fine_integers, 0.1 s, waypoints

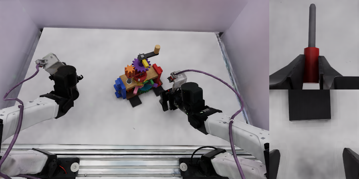R 295 -175 43, 71 34 -62, 42 -91 -1, 67. L 386 283 110, 84 43 -32, 52 -80 30, 16. Camera -2 3 704, 46 -3 -89, 0 -100 3
29516,-17493,4297,-25970,-5653,-12629,6748,38630,28272,11032,-22847,-9555,-17789,1554

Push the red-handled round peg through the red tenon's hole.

30797,-16755,4499,-25393,-6038,-13190,6769,38633,28299,11016,-22810,-9531,-17763,0
